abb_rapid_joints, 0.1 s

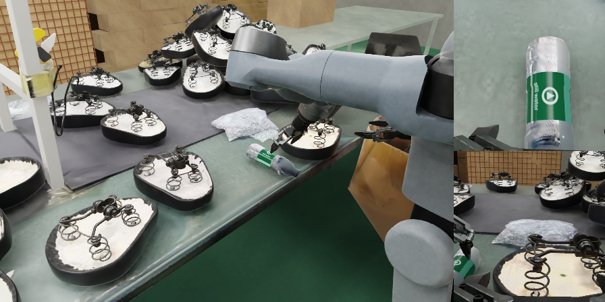R joints -112 69 33 136 15 -5 5, 367 -217 176, 96 13 -24, 14 -99 2, 103. L joints 150 73 -99 -98 -146 -7 -70, 527 -15 96, 49 3 -87, 5 -100 -1, 102. Camera -161 756 661, 69 -53 -49, -61 -79 1
T_ROB_R: MoveAbsJ [-111.9,69.2,33.0,135.8,15.0,-5.0,5.4], vmax, fine, tool0;
T_ROB_R: g_MoveTo 103.2;
T_ROB_L: MoveAbsJ [150.0,73.3,-98.7,-97.8,-146.0,-6.9,-69.6], vmax, fine, tool0;
T_ROB_L: g_MoveTo 102.3;

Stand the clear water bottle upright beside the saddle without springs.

T_ROB_L: MoveAbsJ [150.6,73.8,-98.2,-96.3,-145.8,-7.0,-68.8], vmax, fine, tool0;
T_ROB_L: g_MoveTo 90.6;
